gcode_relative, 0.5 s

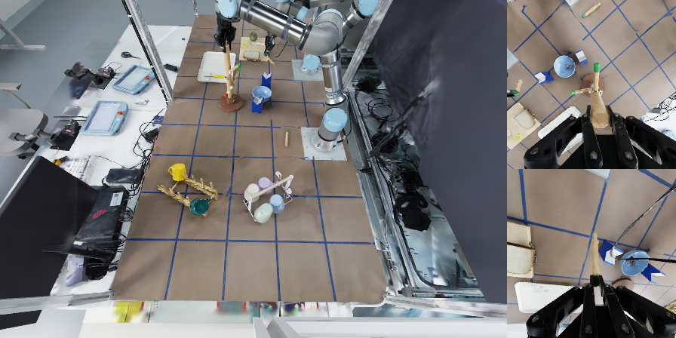R 357 -251 202, 27 19 -94, -26 96 12, 14. L 591 33 382, 0 1 -100, 64 77 1, 35. Camera 447 1137 1015, -2 -49 -87, -100 -1 3

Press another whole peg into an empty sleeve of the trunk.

T1 G91 G1 X86.2 Y26.7 Z44.4 A4.8 B-2.2 C-6.3 S0.4
T2 G91 G1 X0.0 Y0.0 Z0.0 A0.0 B0.0 C0.0 S0.1
